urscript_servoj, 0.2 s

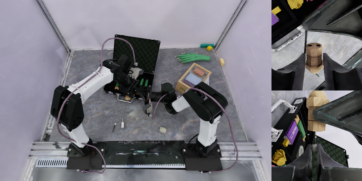R joints 34 112 36 66 -48 -87, 312 32 105, 13 98 -12, 19 9 98, 10. L joints -32 102 84 -54 18 6, 282 70 121, 7 -42 -91, -66 -70 27, 30. Camera -112 15 859, 49 3 -87, 1 -100 -3
servoj([0.5998, 1.9584, 0.6291, 1.1499, -0.8333, -1.5241]) # right
rq_move(228) # right
servoj([-0.5585, 1.7825, 1.4584, -0.9448, 0.3171, 0.1027]) # left
rq_move(171) # left

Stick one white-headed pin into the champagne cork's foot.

servoj([0.6525, 1.9454, 0.6197, 1.1710, -0.8498, -1.5145]) # right
rq_move(255) # right
servoj([-0.5633, 1.7822, 1.4667, -0.9055, 0.3259, 0.1043]) # left
rq_move(255) # left
